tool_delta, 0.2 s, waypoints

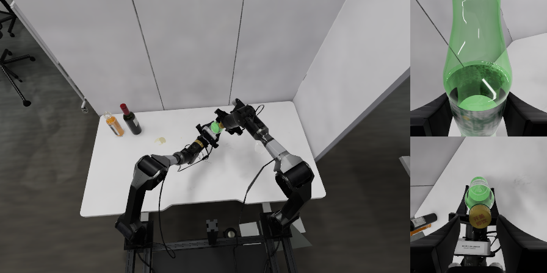R 59 805 532, -30 87 40, 71 48 -52, 48. L 29 917 589, 60 14 79, 65 49 -58, 55. Camera 1068, -2 86 51, 100 3 0

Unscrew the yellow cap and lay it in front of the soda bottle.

R501502511500500500501 L500500500500500500460
